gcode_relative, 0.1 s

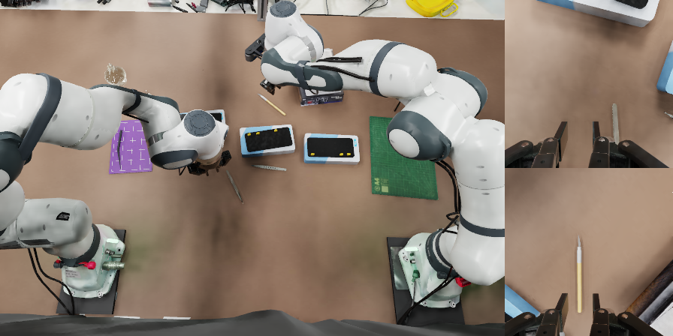R 552 -36 105, 0 -1 -100, 75 -66 1, 30. L 242 167 88, 6 3 -100, 41 -91 -1, 31. Camera -150 25 1118, 36 1 -93, 3 -100 0

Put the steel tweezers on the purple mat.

T2 G91 G1 X-3.0 Y-6.8 Z-2.2 A-0.1 B0.0 C0.4 S30.0
